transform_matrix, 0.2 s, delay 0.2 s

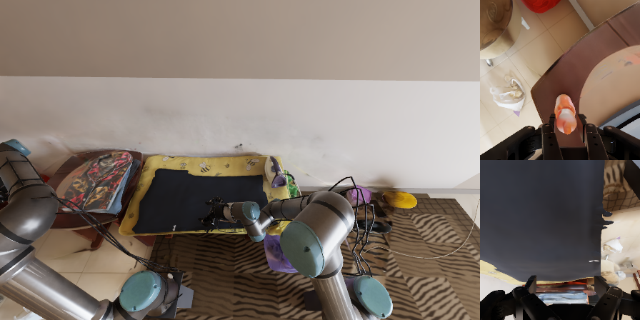R 341 253 157, 21 81 -55, -97 25 0, 87. L 345 1107 267, 0 0 -100, 82 -57 0, 36. Camera -49 54 1049, 64 1 -77, 2 -100 0
right matrix: -0.137 -0.967 0.215 0.341 -0.530 0.255 0.809 0.253 -0.837 -0.003 -0.547 0.157; gripper: 0.087
left matrix: 0.574 0.819 0.000 0.345 0.819 -0.574 0.002 1.107 0.002 -0.001 -1.000 0.267; gripper: 0.036

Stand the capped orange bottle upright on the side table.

right matrix: -0.137 -0.967 0.215 0.341 -0.530 0.255 0.809 0.253 -0.837 -0.003 -0.548 0.157; gripper: 0.088
left matrix: 0.574 0.819 0.000 0.345 0.819 -0.574 0.002 1.107 0.001 -0.001 -1.000 0.285; gripper: 0.062
